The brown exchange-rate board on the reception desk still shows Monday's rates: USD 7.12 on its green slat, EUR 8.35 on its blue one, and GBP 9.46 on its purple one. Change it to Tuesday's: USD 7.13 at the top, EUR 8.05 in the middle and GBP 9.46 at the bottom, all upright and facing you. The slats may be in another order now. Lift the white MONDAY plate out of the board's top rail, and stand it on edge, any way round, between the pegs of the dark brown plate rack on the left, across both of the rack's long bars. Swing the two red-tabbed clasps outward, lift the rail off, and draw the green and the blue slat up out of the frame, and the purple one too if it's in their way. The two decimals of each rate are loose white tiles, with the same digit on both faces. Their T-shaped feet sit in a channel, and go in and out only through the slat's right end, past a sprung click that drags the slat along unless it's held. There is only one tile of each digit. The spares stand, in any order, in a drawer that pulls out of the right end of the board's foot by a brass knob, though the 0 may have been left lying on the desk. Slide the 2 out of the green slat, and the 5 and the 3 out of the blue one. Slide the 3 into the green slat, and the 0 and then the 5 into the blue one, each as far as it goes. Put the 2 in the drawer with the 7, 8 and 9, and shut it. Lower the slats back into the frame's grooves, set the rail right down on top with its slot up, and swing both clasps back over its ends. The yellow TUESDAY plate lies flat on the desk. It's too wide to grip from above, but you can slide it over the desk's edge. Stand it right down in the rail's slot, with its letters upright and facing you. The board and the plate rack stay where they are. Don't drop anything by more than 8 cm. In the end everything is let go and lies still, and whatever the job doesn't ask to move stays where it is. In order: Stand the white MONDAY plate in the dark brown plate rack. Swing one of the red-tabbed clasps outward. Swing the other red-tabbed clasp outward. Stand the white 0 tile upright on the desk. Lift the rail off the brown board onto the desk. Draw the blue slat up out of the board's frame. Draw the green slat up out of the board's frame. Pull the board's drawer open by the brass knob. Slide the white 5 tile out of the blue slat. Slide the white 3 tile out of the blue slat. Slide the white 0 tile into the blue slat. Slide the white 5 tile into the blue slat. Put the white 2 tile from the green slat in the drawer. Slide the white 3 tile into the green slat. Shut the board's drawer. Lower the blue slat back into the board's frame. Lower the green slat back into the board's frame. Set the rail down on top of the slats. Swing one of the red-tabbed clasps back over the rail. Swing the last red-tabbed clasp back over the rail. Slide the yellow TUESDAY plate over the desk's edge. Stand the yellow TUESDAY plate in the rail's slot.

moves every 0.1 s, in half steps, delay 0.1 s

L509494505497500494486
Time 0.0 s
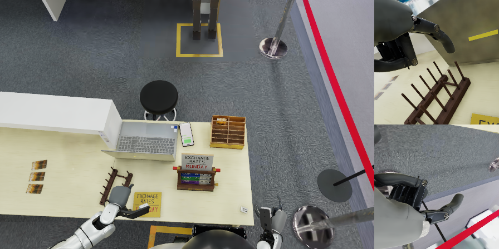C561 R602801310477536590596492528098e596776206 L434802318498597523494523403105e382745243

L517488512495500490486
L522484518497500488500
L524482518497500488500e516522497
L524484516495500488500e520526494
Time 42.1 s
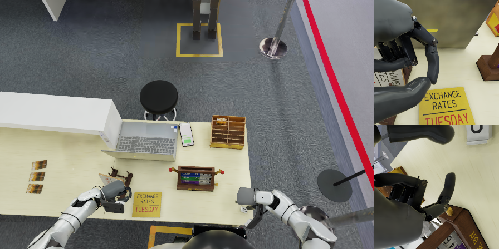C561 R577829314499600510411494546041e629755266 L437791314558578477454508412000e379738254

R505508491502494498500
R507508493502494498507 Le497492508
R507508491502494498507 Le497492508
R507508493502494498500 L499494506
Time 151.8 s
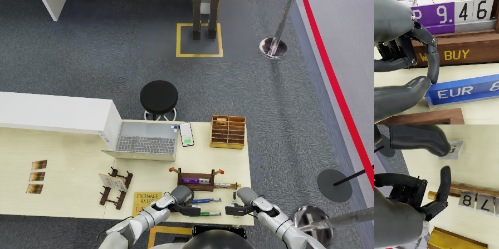C561 R567830318467594499495499600020e626765252 L511831319543590489462507408000e438768270

hold
hold
R502514498
R504530498
R500532496
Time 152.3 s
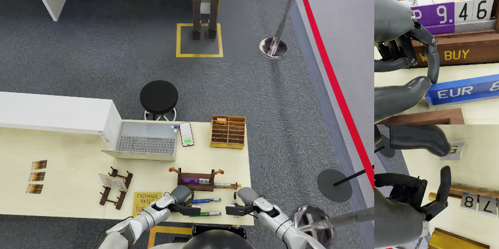C561 R568830319466594500495499600020e626765252 L511831319543590489462507408000e438768270

R498528496
R498516498500500502492
R498508498500500502492
R498502498500500500491
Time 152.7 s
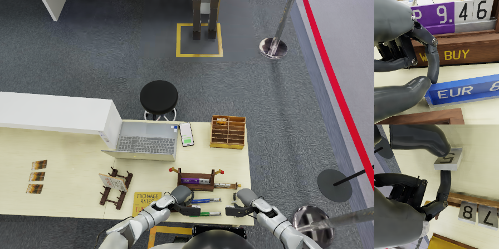C561 R568836318466594500496499600017e623767253 L511831319543590489462507408000e438768270

R496502498500500500494
R498500498500500500492
R498498498500500500495
R500480498
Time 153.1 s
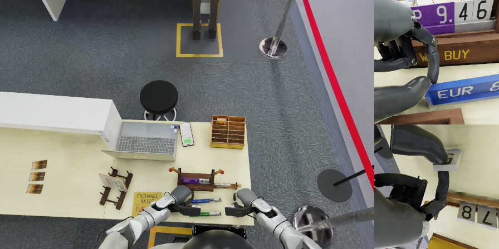C561 R568836318466594500496498600006e623767253 L511831319543590489462507408000e438768270

R500464498
R502444502
R502432502
R504456504
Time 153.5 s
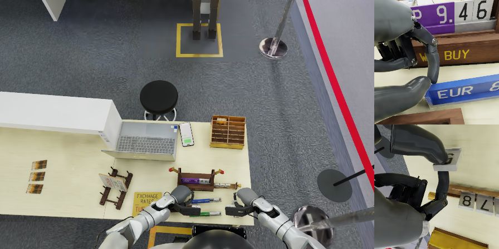C561 R567827318466594499496499600006e627765252 L511831319543590489462507408000e438768270

R504486502
hold
hold
hold
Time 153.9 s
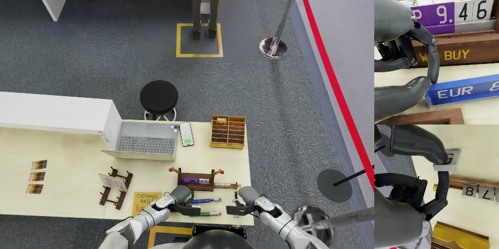C561 R568823318466594500495498600006e629764252 L511831319543590489462507408000e438768270

R479516508498500500497
R463530513496500500497
R455528514
R475514510
R480512506500500502497
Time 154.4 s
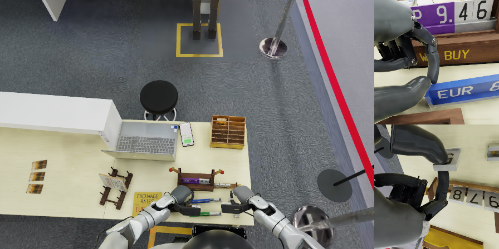C561 R562828320466594498496501600006e623766254 L511831319543590489462507408000e438768270

R482518506
R480518504
R484514503
R486510503498500500497
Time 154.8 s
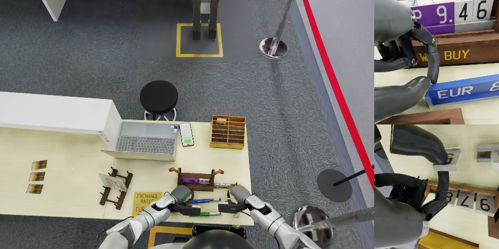C561 R559832321465594498496501600006e620768256 L511831319543590489462507408000e438768270

R488508501
R490506503
R492508503
R490506503
